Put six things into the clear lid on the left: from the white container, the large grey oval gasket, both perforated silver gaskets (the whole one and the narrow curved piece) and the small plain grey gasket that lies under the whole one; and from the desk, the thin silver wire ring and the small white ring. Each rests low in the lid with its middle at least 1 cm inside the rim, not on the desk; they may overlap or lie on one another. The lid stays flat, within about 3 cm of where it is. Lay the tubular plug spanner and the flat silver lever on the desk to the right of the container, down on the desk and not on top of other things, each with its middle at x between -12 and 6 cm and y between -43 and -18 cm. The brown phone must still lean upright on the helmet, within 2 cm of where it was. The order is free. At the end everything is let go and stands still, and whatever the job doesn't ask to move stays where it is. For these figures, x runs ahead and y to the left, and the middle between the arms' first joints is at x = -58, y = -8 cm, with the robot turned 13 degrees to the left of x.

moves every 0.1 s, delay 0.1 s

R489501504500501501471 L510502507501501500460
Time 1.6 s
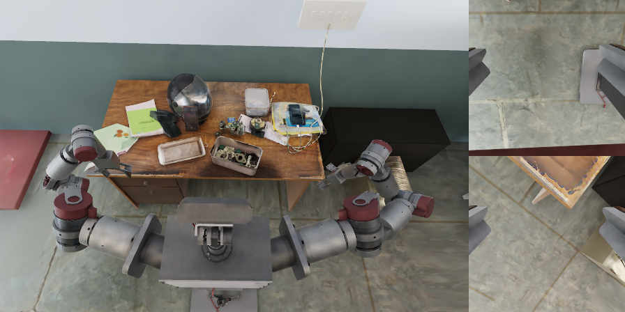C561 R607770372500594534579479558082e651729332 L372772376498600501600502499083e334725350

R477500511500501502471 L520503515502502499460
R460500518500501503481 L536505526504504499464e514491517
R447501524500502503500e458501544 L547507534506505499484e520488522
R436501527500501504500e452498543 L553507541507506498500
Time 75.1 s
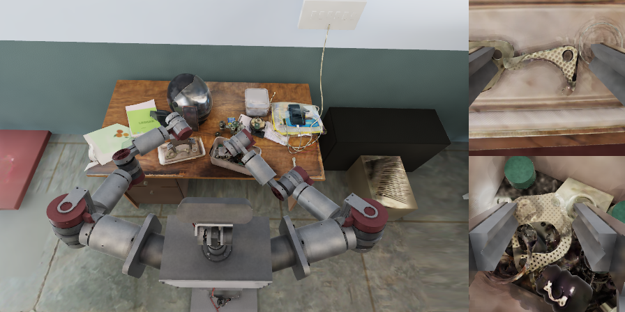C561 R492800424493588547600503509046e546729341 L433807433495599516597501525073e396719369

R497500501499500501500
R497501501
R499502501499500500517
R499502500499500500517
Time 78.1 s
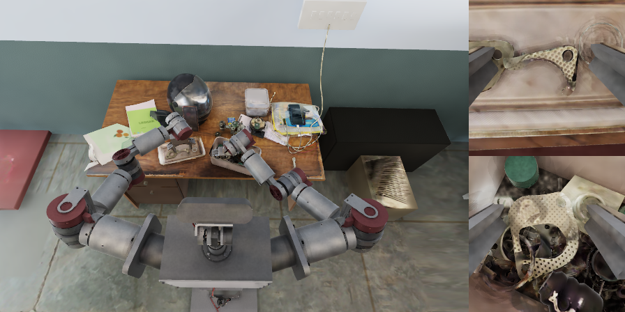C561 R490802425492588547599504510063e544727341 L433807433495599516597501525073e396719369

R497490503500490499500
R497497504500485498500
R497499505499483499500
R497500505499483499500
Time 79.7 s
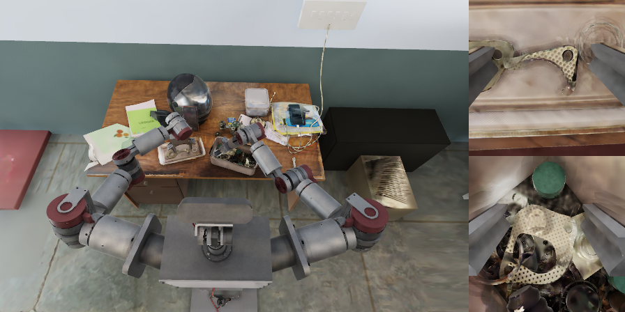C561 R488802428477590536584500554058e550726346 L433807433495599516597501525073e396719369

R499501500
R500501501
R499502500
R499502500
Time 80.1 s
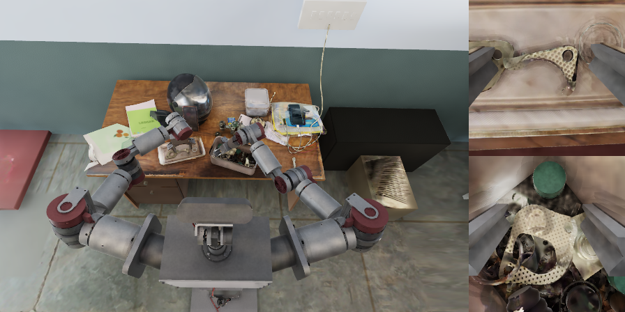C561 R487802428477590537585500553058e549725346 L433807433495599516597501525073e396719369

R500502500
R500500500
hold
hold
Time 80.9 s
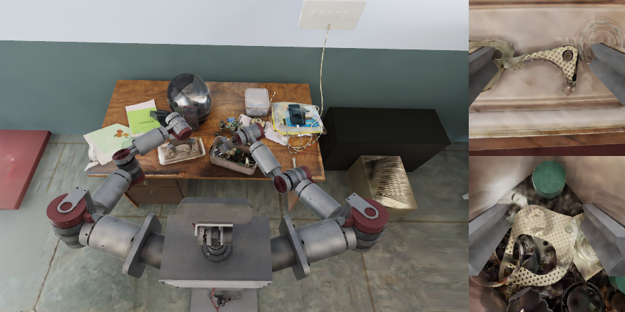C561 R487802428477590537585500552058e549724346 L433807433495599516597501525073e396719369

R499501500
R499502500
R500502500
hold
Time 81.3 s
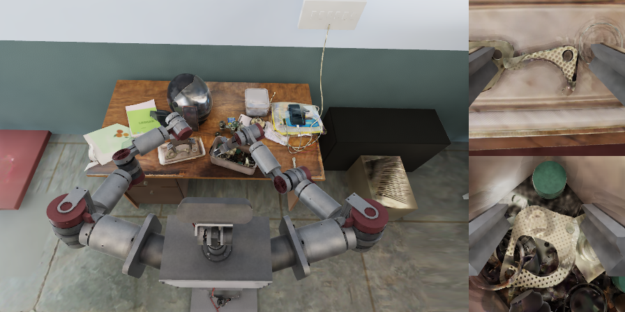C561 R487803429477590538586500551058e548724346 L433807433495599516597501525073e396719369

R500502500
R500502500
R500500500
hold
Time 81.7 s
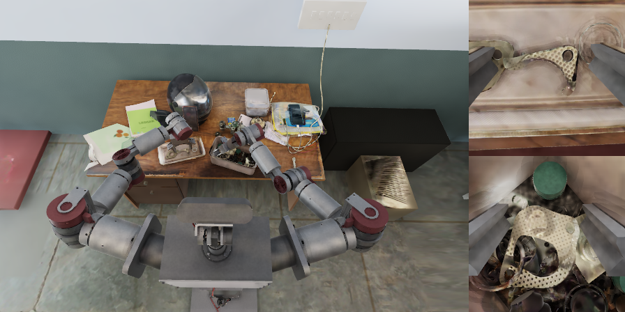C561 R487803429477590538586500551058e548724346 L433807433495599516597501525073e396719369

R500500500
hold
R501500500500500500494
R501500500500500500494
R500500500500500500495
hold
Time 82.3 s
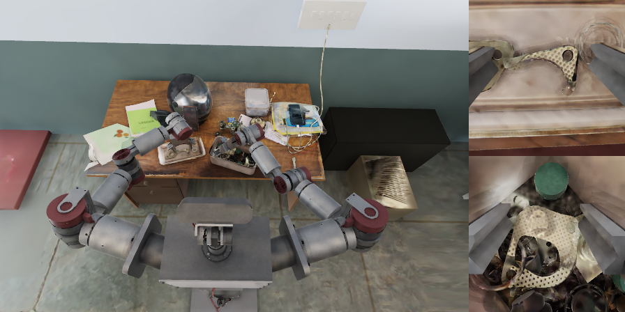C561 R487803429477590538586500551054e548724346 L433807433495599516597501525073e396719369

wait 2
R500501500500501500490
R500501500500500500490
R501500500500500500492
R501500500500500500492
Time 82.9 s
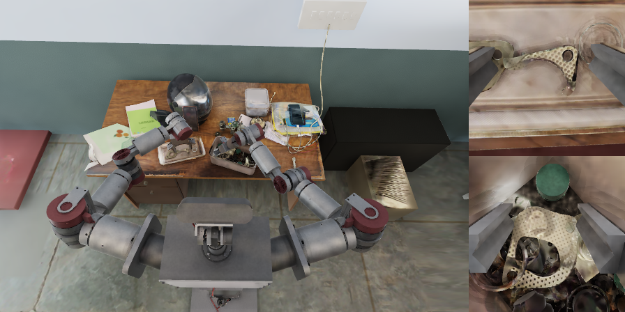C561 R486802429477589538586501551052e548724346 L433807433495599516597501525073e396719369

R501501500500500500493
hold
hold
hold
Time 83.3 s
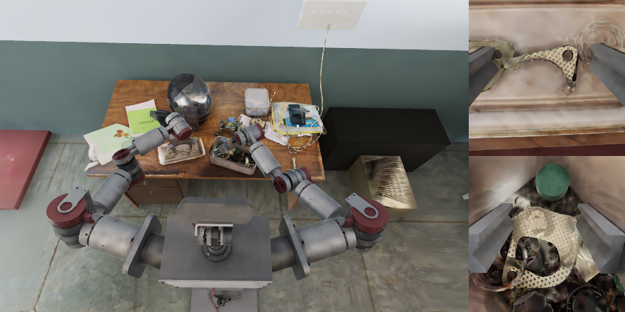C561 R486802429476589538586501551052e548725345 L433807433495599516597501525073e396719369

hold
R498492502501500500490
R495484505503500501490
R494464502506496503490
R493450495507492505490
R494458494505494505490
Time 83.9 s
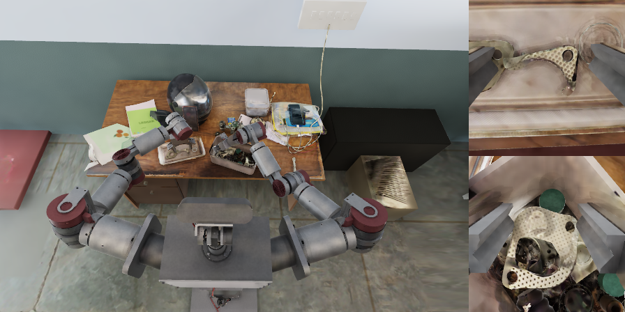C561 R485791430473586543583499556051e547727343 L433807433495599516597501525073e396719369

R497472494503495504490e507512500
R499486497502497502490e508508504
R502498501
hold
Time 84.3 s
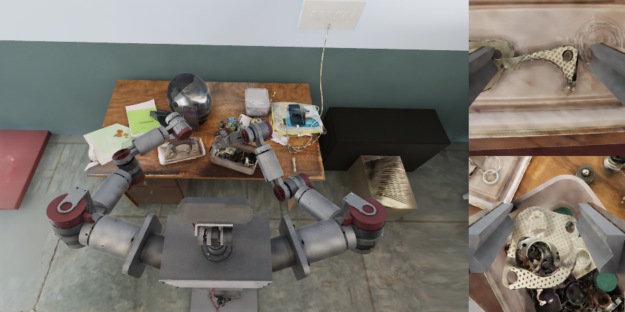C561 R483781427466583544579500561051e549732341 L433807433495599516597501525073e396719369

hold
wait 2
R493499496501497501490
R485498491501494502490
R470499481502488504490
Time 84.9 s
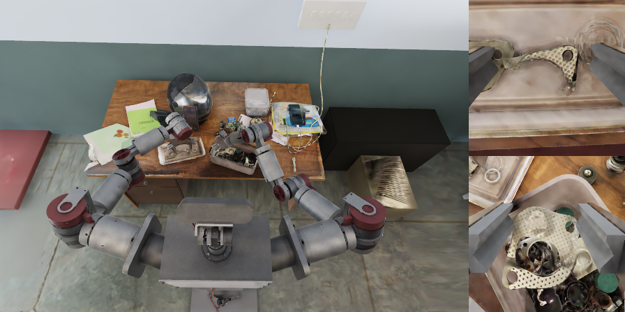C561 R481781426463582543576500565051e549733340 L433807433495599516597501525073e396719369

R459498474504483505490e504510497
R452499468504480506490e506510498
R450501468505478506490
R457517473506481503490
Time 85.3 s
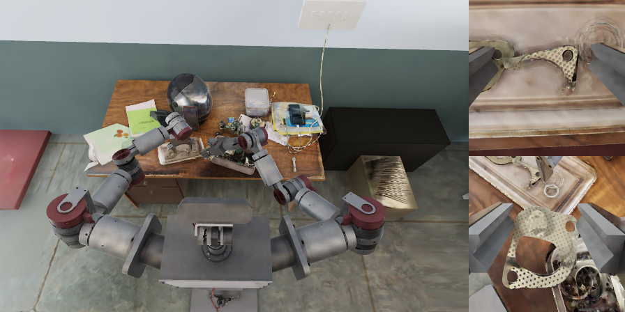C561 R463780416447577537557500582051e549736338 L433807433495599516597501525073e396719369

R463532476508484500490
R475542483508489497490
R484545489508493496490e502507497
R492534494505496497490e504505500
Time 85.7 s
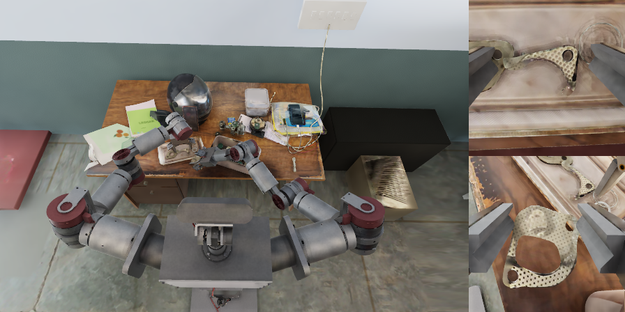C561 R449794408441574533538489592051e548738335 L433807433495599516597501525073e396719369

R498522498502498498490
R499510500501500500514
R499502500501500500511
R500501499500500500507
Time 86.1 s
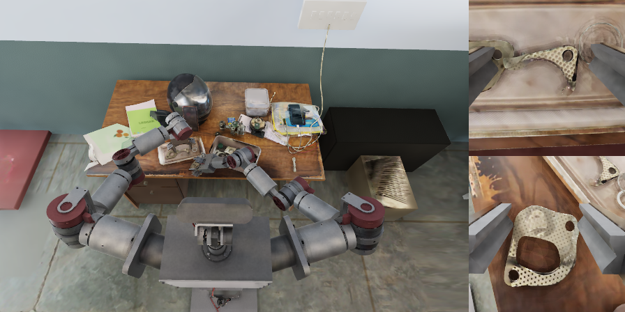C561 R448802407442574534535485592057e549739335 L433807433495599516597501525073e396719369

hold
hold
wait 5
R501489501
R501479500498501501500
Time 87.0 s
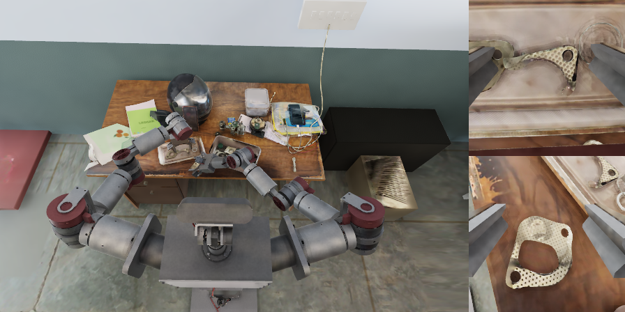C561 R448802407442574534535485592061e549739335 L433807433495599516597501525073e396719369

R510463501493505503500
R518450502488509505500
R539460505488519502466 L502489497
R556477506489526497466e514509506 L504479495
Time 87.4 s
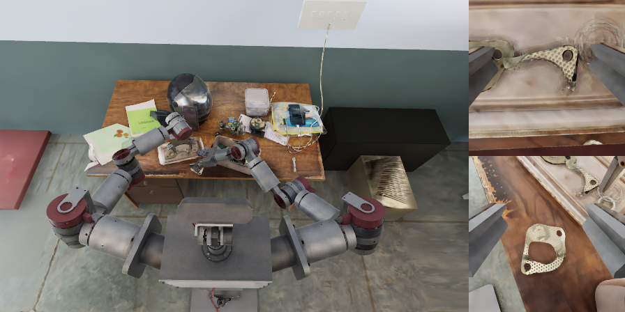C561 R454786406442575532547499588056e550739337 L433807432495599516597501525073e396719369

R562487505490527495478e514506509 L516480481498512500500
R566492507491527493500 L527485468496522500500
R565494507491528492500 L529493463495528499500
R564494505491528492500 L530498463495532499500
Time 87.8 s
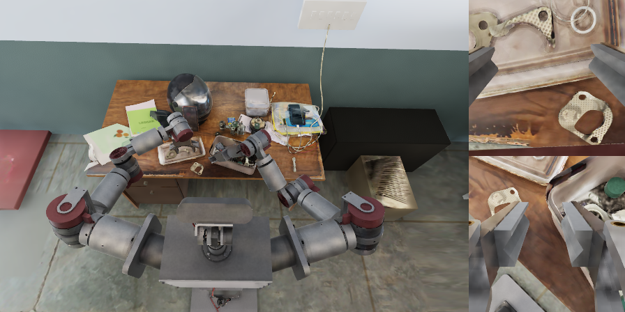C561 R480781408463584539580507560028e554740339 L441800422498599513600501503073e394718370

R563493506491529493500e506489518 L529513463495526500500
R564494505491529493500e508486522 L529525462496519500500
R559497507492528492500 L520526473498510500500
R552503505492528492500 L510524486
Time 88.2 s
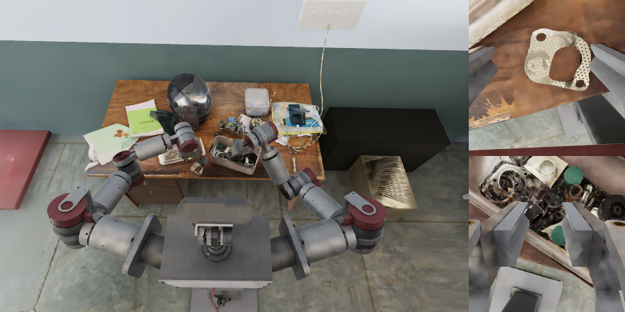C561 R507779409490593536598504519028e555735344 L452805407502600507595500469073e396722368

R530519503494525491500 L504513494
R512534502496522490500 L501504497
R503531499498514492500
R499523498499507495500
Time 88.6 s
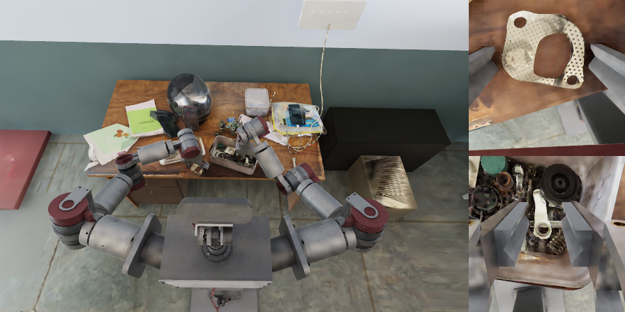C561 R520789410514595528598490482028e551729346 L454810404502600506595500468073e397725367

R498510499500503498500
R498502498
hold
hold
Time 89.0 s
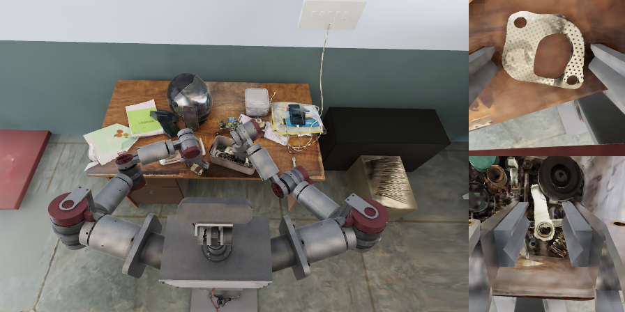C561 R520793409519595527597487478028e546727343 L454810404502600506595500468073e397725367

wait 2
L500501501
L500501502
L501501501
L500502501
L500502501
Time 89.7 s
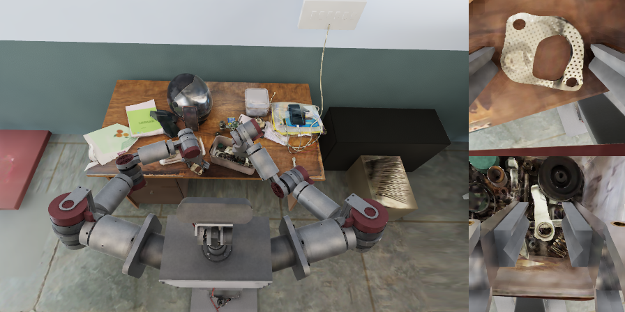C561 R520793409518595527597487478028e546727343 L454811405502600507595500468073e397725366

L500502501
L500502500
L500503500
L500503500
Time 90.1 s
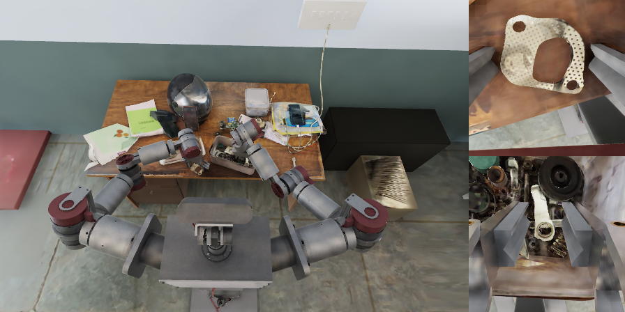C561 R520793409518595527597487478028e546727343 L454811405502600507595500468073e397725366

L500502500
L500500500
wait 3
L500500500500500500495
L500499500500500500495
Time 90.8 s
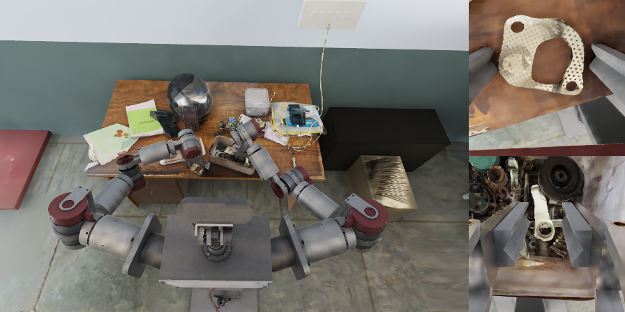C561 R520793409518595527597487478028e546727343 L454812405502600507595500468074e398725366

L500499500500500500483
L500499500500500500484
L500499500500500500487
L500499499500500500491
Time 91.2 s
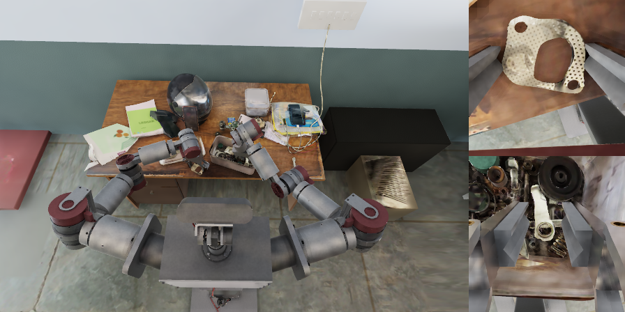C561 R520793409518595527597487478028e546727343 L454811405502600507595500468066e398725366

L500499499500500500491
L500500500500500500491
hold
hold
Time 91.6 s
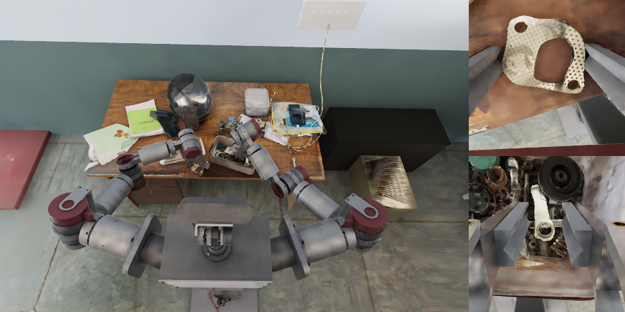C561 R520793409518595527597487478028e546727343 L455811405502600507594500467066e398725366

R500508501500497500500
R500516503499494500500
R500520501499497500500
R501519500
R500510499500500500472
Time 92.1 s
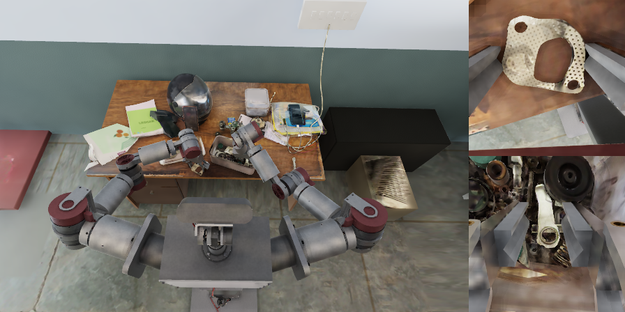C561 R519798410517595527598488482028e547729342 L455811405502600507594500467066e398725366

R500503500500500500472
R500500500500500500480
R500500500500500500480
R500500500500500500480
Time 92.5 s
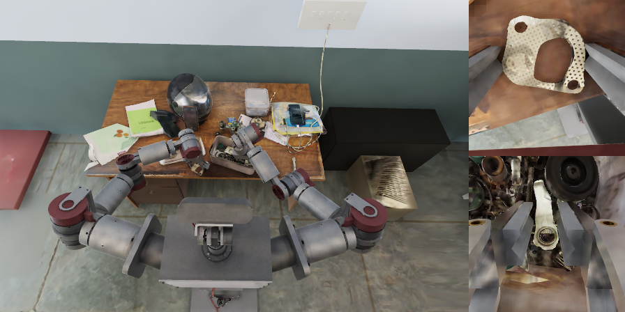C561 R519800410517595527598488482020e547730342 L455811405502600507594500467066e397724367

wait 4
R500489500500498501490 L498491501
R500478500500497502490 L497482502
R503460500502489507490 L484477516
R506445501503480511490 L471476528
R535467503502488508490e539523514 L459486538502499499490
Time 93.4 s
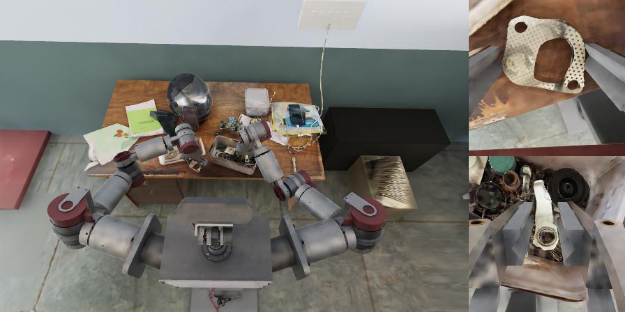C561 R520783410503595532600497501020e553735343 L449803410502600507594500466066e394721369

R562492504501496504490e551527516 L453496544503499499490
R572505506 L455506541
R575510506500503500490 L460512536
R571520504499505500490 L475514523
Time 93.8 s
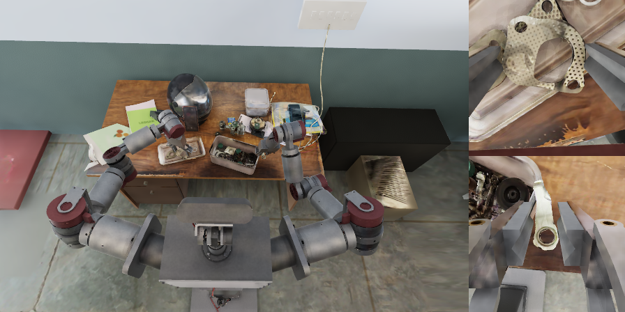C561 R543782411498595532600501506020e569743345 L432804426503600509594501466066e387718371

R565527504500505500490 L488514511
R551541502499507499490 L496509504500500499514
R535550500499509499490 L500503500500500499511
R519541499500506500490 L500500500500500500508
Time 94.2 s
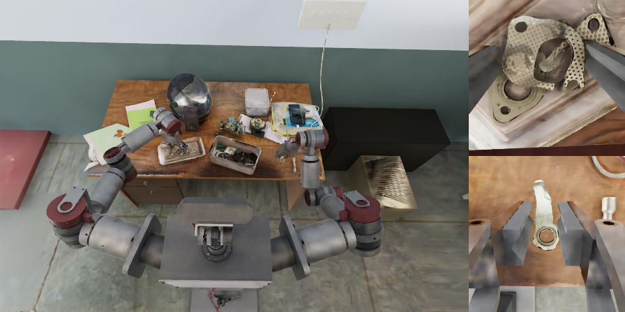C561 R566795413500595533600501497021e583752341 L427808431503600509595500467072e388718371

R510529498500503500490
R505515498499501500514e508504495
R502504498499500500514e506500501
R501500500500500499511
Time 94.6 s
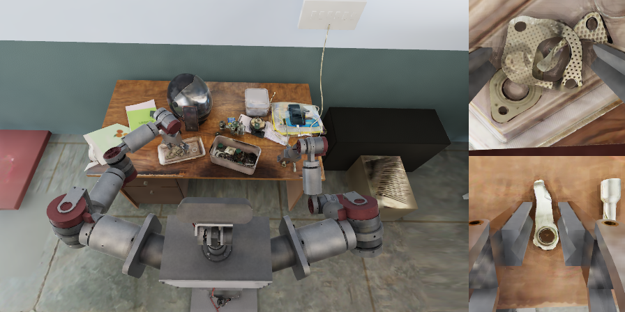C561 R570805412501595532600501492026e587757335 L427808431503600509595500467076e388718371

hold
hold
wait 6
R500492500 L501490500
R500483500 L502479500
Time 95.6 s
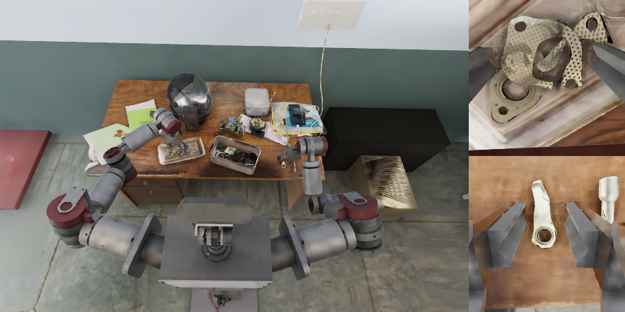C561 R570805411502595531600500492032e587757335 L427808431503600509594500467076e388718371

R503469496500497500517 L510461500
R505459491499495500517 L517447500
R508458485499493500510 L539456499505500499460
R510459482499491501500 L558470498508500498460
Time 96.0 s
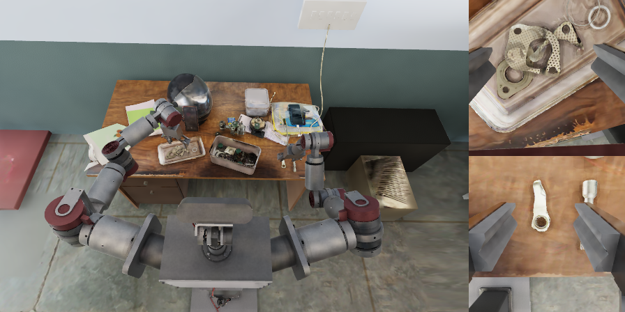C561 R572790407500595530600500500048e588752342 L436789431504599512595500469065e392711372

R509471486499493500500 L566483496508502497463
R507481492499496500500 L570490495509501497482
R503490497 L570492494509501498495
R501497500 L570492493509502498500
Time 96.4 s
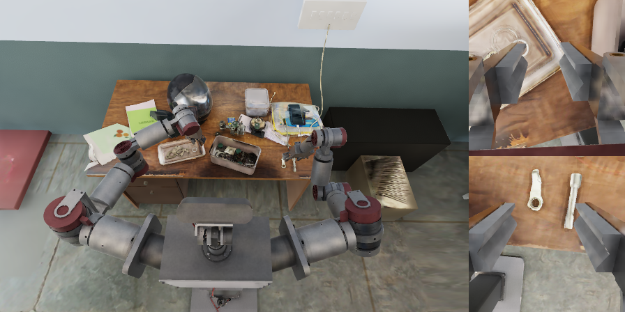C561 R574781402498596528600500507048e591749346 L460784428507597522595500469028e403708370

L570497494509502497500
L570502493508502497500
L544525493505501499500
L522546494
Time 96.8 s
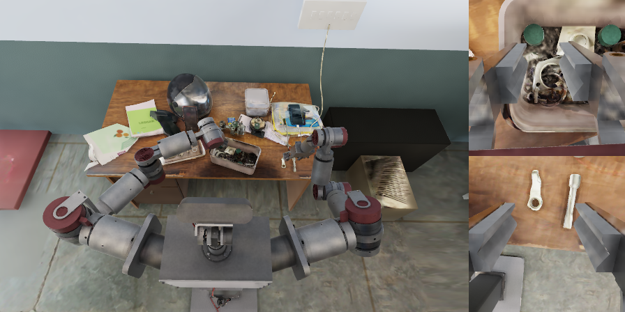C561 R574781402498596528600500507048e591748346 L490786426513593535594499467028e423708361

L507543496
L503529496
L500514499
L500504499
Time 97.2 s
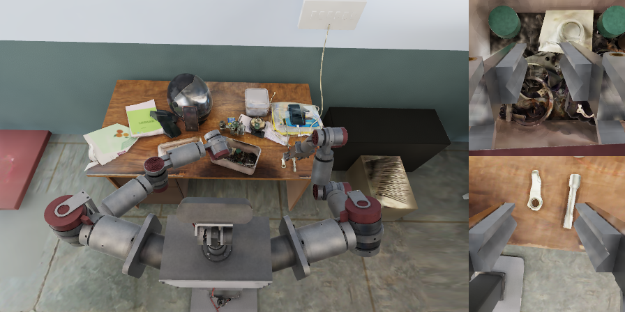C561 R574781402498596528600500507048e591748346 L490799425512593535595500468028e429711355

hold
hold
hold
hold
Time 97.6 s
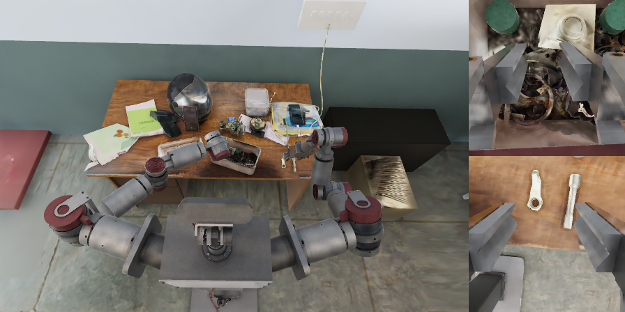C561 R574781402498596528600500507048e591748346 L490800425512593535595500468028e430711355

Le497503501
L499501500
L498502500
hold
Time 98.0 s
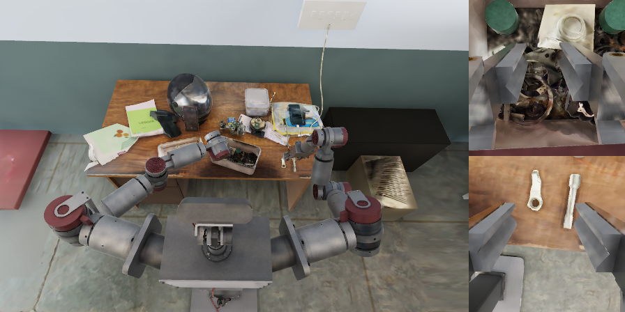C561 R574781402498596528600500507048e591748346 L490800425512593534595500467028e430711355

L498501501
L498502500
L499502500e494496506
Le496495505
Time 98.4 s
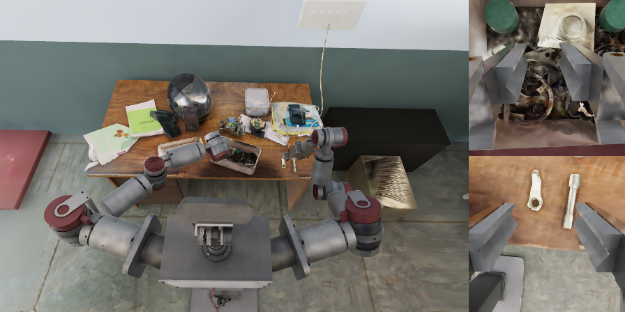C561 R574781402498596528600500507048e591748346 L490801424512593534594500467028e429711356

L499501500
hold
L499502500
L500503500
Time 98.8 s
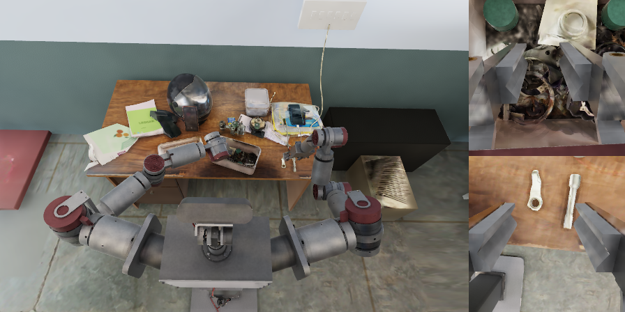C561 R574781402498596528600500507048e591748346 L490801424512593534594500467028e428710356

L500503500
L500503500
L500502500
L500500500
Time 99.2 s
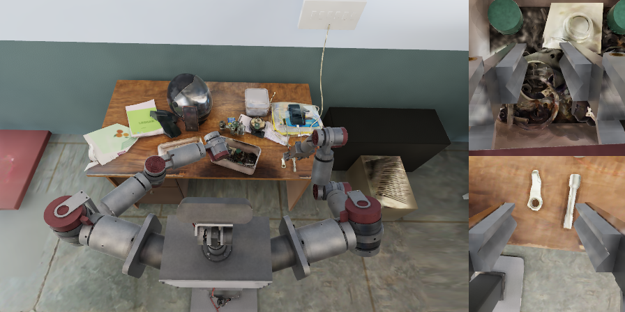C561 R574781402498596528600500507048e591748346 L489802426511593535595500468028e429710355

hold
hold
hold
hold
hold
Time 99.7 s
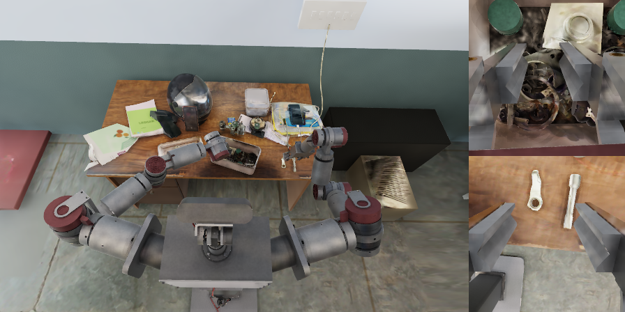C561 R574781402498596528600500507048e591748346 L489802426511593535595500468028e430710355

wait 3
L503500498
L505500497
L506500496501500500500e499498502
L507501496e497497504
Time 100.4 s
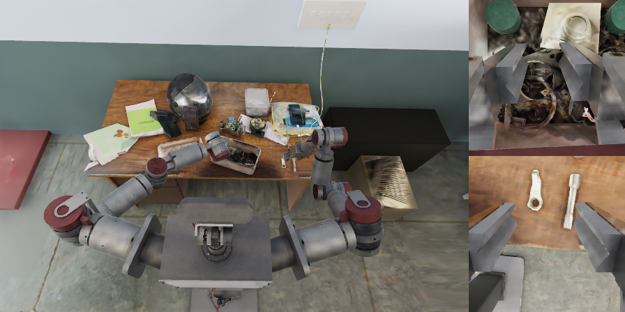C561 R574781402498596528600500507048e591748346 L490802425511593535595501468028e431710354

L504500499
L506499497501500499500e497501502
L506500497e496500504
L503500499
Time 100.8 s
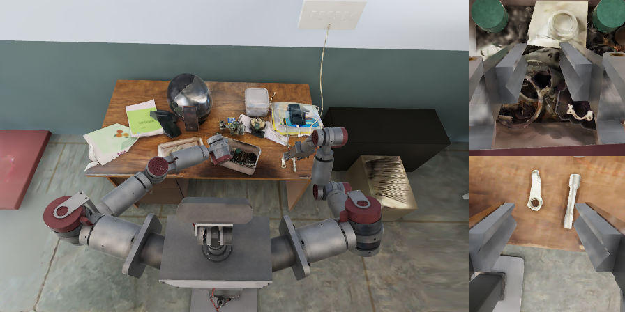C561 R574781402498596528600500507048e591748346 L493802424512592537595501468028e432708354

L503500497
L502500498
L503500499
L503500499
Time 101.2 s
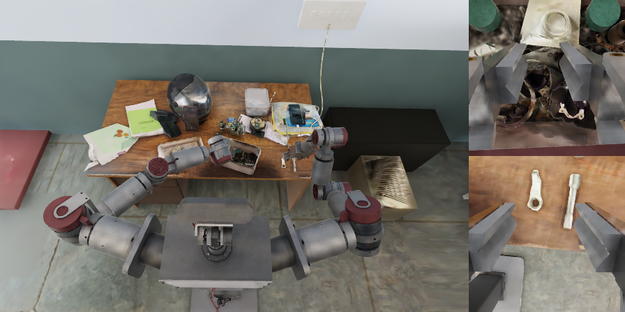C561 R574781402498596528600500507048e591748346 L494802423512592537595500468028e432709353

L503500499
L502500499
hold
hold
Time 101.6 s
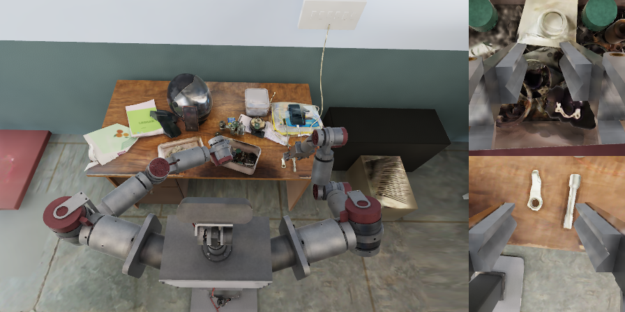C561 R574781402498596528600500507048e591748346 L495802423512592537595500468028e433708353

L501495500
L501489500
L501492501
L500498501e494494506
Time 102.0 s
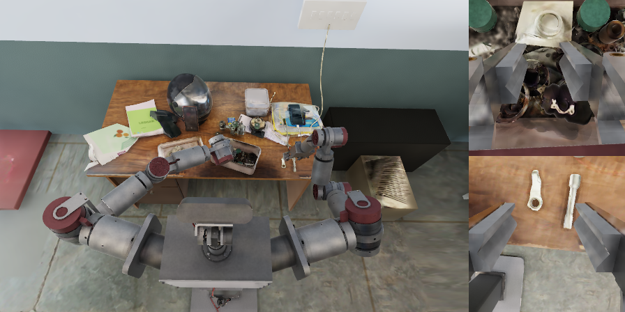C561 R574781402498596528600500507048e591748346 L495800422512592536595500467028e433707353

Le494496506
L499500502e494499506
L500500500
L500500500
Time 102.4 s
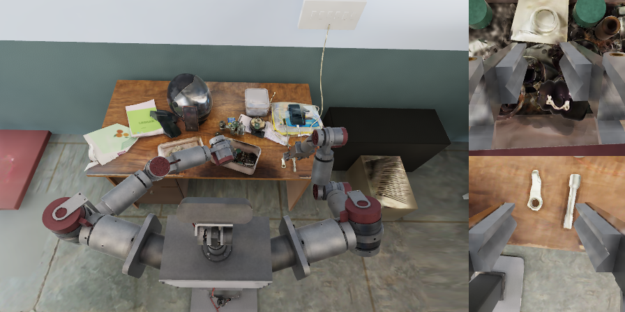C561 R574781402498596528600500507048e591748346 L496800421512593536594500467028e433705353

hold
hold
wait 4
L496501504500500500525
L492502508500500500525
